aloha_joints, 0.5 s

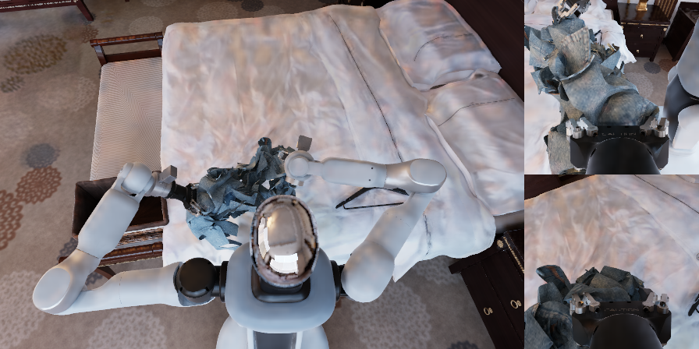R joints 40 52 -64 118 150 11 83, 519 -78 370, 63 -2 -78, -25 -95 -18, 79. L joints 152 -6 -127 -116 -49 26 75, 313 226 373, 3 -69 -72, -99 -12 8, 82. Camera -193 34 1417, 52 1 -86, 0 -100 -1
[2.653, -0.097, -2.209, -2.033, -0.861, 0.447, 1.305, 0.81, 0.702, 0.907, -1.115, 2.067, 2.615, 0.192, 1.457, 0.78]

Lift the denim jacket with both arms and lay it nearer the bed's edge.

[2.647, -0.093, -2.216, -2.032, -0.860, 0.419, 1.326, 0.42, 0.802, 0.898, -1.199, 2.102, 2.657, 0.245, 1.428, 0.38]
